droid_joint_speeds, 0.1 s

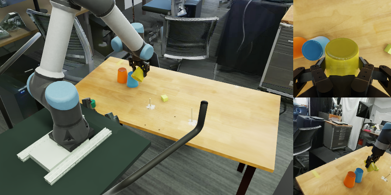R joints -187 -62 114 -146 -90 -7, 569 66 124, 7 0 -100, 0 -100 0, 66. Camera -427 -711 909, 64 47 -61, 59 -81 0

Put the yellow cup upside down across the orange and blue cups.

[0.07, -0.06, 0.17, -0.46, 0.02, 0.08, 0.70]
